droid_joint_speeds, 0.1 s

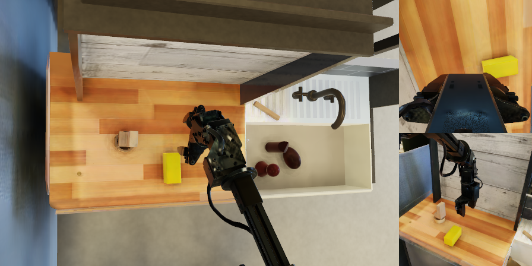R joints 14 29 3 1 57 112, 369 84 177, 1 -2 -100, -99 16 -1, 46. Camera 342 258 792, 5 -30 -95, 1 -95 30

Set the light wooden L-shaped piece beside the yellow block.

[0.51, 0.12, -0.37, -0.02, 0.18, 0.29, 0.10]
